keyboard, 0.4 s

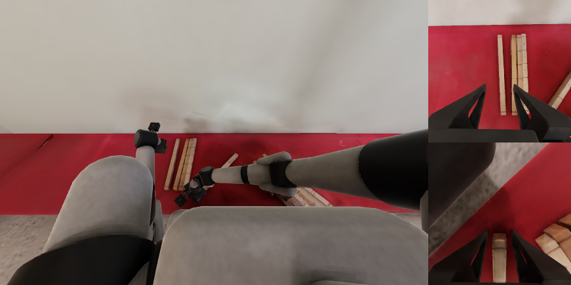R -105 700 260, -16 97 -19, -76 1 65, 45. L -281 506 456, 1 82 58, 100 0 -3, 53. Base. Camera 717, 0 72 70, 100 0 0

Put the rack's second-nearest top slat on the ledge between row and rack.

R> a5 r23 s5
